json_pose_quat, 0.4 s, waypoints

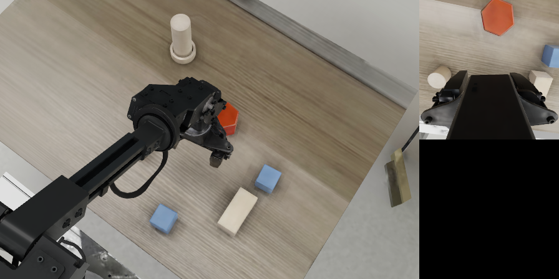R 263 3 68, 0 0 -100, 15 -99 0, 55. Camera 82 -142 747, 28 19 -94, 56 -83 0
{"arm": {"position": [0.263, 0.003, 0.068], "rotation": [0.001, -0.997, -0.073, 0.002], "gripper": 0.055}}

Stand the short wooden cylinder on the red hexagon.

{"arm": {"position": [0.232, 0.083, 0.056], "rotation": [-0.001, -0.994, -0.106, 0.011], "gripper": 0.056}}
